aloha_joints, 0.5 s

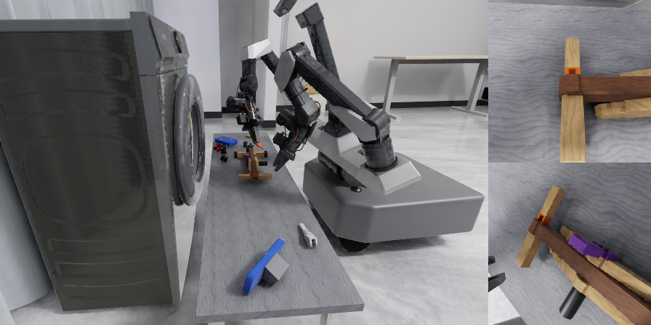R joints 35 114 -56 2 18 4, 255 -68 421, -13 52 -85, 43 -74 -52, 8. L joints -58 127 -22 -57 38 -37, 206 97 368, 50 -11 -86, -9 -99 7, 32. Camera 451 1023 770, -12 -92 -37, -99 13 -1
[-1.020, 2.225, -0.380, -1.002, 0.657, -0.647, 0.36, 0.605, 1.986, -0.971, 0.028, 0.322, 0.072, 0.09]

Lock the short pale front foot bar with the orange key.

[-1.020, 2.225, -0.380, -1.002, 0.657, -0.647, 0.36, 0.746, 2.203, -1.206, -0.151, 0.253, -0.445, 0.00]
